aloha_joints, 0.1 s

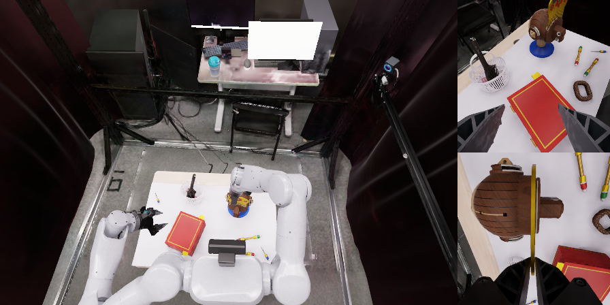R joints 33 -88 -62 -92 -76 -22 -25, 413 -6 288, 2 19 -98, -99 15 0, 3. L joints -32 36 37 -119 -26 24 -67, 270 319 333, 37 -55 -75, -82 -57 0, 58. Camera -105 -16 1518, 54 3 -84, 4 -100 -1
[-0.562, 0.636, 0.642, -2.076, -0.451, 0.420, -1.177, 0.74, 0.578, -1.541, -1.088, -1.613, -1.335, -0.382, -0.436, 0.04]

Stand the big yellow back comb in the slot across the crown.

[-0.562, 0.636, 0.642, -2.076, -0.451, 0.420, -1.177, 0.74, 0.567, -1.544, -1.089, -1.606, -1.335, -0.379, -0.431, 0.00]
